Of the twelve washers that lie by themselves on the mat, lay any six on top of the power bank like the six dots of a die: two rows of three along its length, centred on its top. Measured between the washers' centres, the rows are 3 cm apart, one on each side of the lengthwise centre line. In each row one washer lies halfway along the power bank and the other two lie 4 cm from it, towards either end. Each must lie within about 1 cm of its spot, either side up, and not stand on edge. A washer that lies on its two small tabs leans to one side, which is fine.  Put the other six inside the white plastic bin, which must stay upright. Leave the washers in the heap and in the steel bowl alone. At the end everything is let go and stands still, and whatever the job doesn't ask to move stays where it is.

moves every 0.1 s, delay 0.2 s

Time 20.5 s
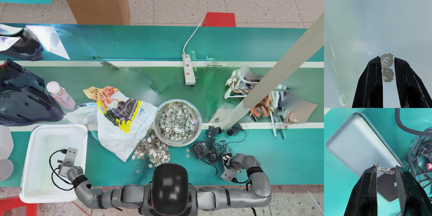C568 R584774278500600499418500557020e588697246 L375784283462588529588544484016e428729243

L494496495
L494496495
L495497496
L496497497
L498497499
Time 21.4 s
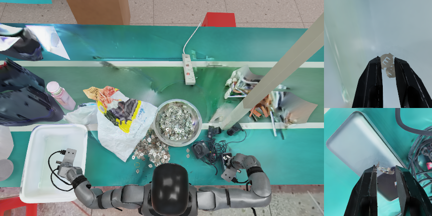C568 R585774278500600499418501557020e588698246 L373783282460587527588545484016e427729243

R500503502 L500500501500500500514
R500505504 L500500501500500500510
R500505504500500500514 L500500500500500500506
R500502502499499499510
R500501501500499499507
R498500502
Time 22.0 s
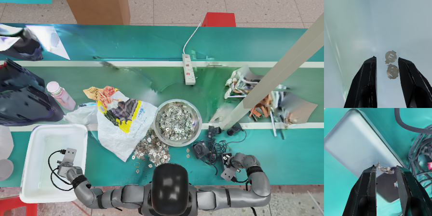C568 R585775279501600499418501557030e588699246 L373783282460587527588545484025e427729243

R498500502
hold
R499498501 L501493500500501499500
R499495501 L501486500501502498500
R499489501500499500500 L510467503503506494500
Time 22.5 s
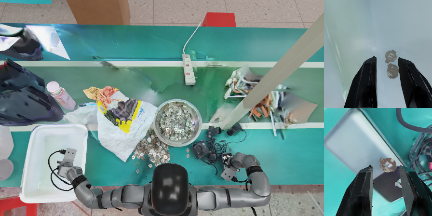C568 R585775279501600499418502557030e588699247 L373782281460588526588545483025e427726241

R499485501499498500500 L519453506505509490500
R490483500497495501494 L539445512508516485500
R484483500496492501494 L554445517511520481500
R472483500496488501500 L570458516513524479500
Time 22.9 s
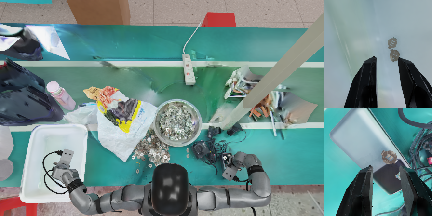C568 R585771280503600498416504554027e587697247 L378770279471591530590537475025e426722235

R463483499496485502500 L578471513513526478500
R453487499497484503500 L582490507512526479500
R448490499499484505500 L582501504511526481500
R445497500501486507500 L582513499509524483500
